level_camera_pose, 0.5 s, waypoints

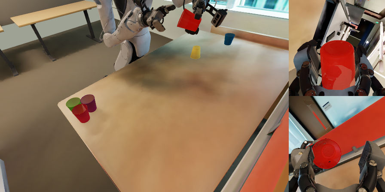R 85 191 697, 59 -24 -77, -57 54 -61, 90. L 190 230 674, -33 41 -85, 11 -88 -47, 67. Camera 616, -6 67 74, 100 8 0
R521548424559476423443554439090 L547557418467541415511412453067

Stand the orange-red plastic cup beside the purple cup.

R524545430562472427450557435090 L548557418467541415512412453056
